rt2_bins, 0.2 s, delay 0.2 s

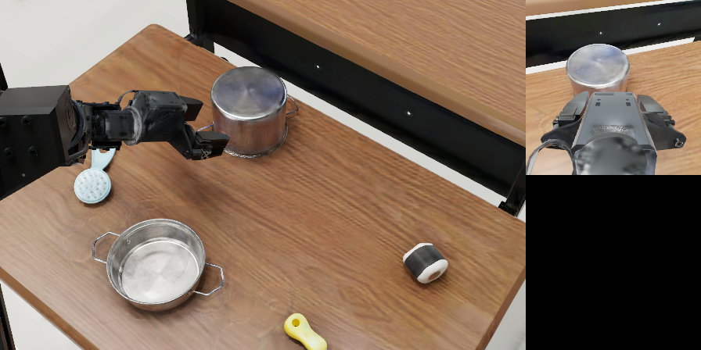R 370 179 72, 80 -27 -53, -31 -95 2, 52. Camera 26 -165 610, 49 37 -79, 61 -80 0

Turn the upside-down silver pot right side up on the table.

0 131 131 127 127 122 127 0
